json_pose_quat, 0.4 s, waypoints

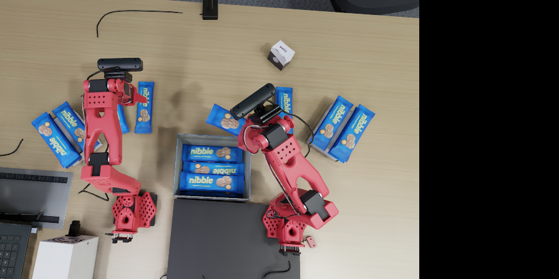R 166 -64 166, 26 20 -95, -91 37 -17, 36. L 244 213 117, 26 3 -97, 6 100 5, 48. Camera 3 -3 700, 25 2 -97, 7 -100 0
{"right": {"position": [0.166, -0.064, 0.166], "rotation": [0.164, -0.559, 0.813, 0.008], "gripper": 0.036}, "left": {"position": [0.244, 0.213, 0.117], "rotation": [0.129, 0.033, 0.991, 0.021], "gripper": 0.048}}

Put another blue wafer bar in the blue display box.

{"right": {"position": [0.117, -0.014, 0.165], "rotation": [0.159, -0.687, 0.708, 0.032], "gripper": 0.029}, "left": {"position": [0.254, 0.283, 0.073], "rotation": [0.120, -0.135, 0.983, 0.028]}}
